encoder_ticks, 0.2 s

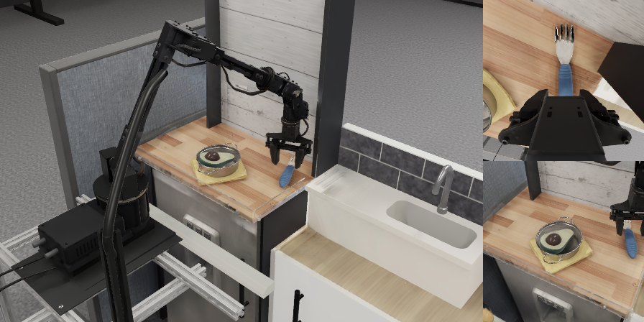R joints -16 27 4 3 60 -43, 355 -104 45, -2 0 -100, 40 -92 -1, 41. Camera -454 -722 657, 63 58 -52, 68 -73 0
1866,2359,2099,2078,2726,1558,41

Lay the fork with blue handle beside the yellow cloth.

1859,2364,2095,2078,2719,1552,41
